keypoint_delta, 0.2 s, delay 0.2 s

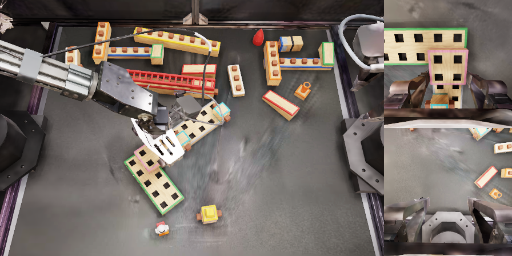R 283 441 247, -31 95 -1, -1 1 100, 54. L -82 696 254, -4 100 -2, -62 -1 78, 62. Camera 729, 0 91 41, 100 0 0

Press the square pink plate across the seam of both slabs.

R500500500500500505500500496 L497512500518500468467501532
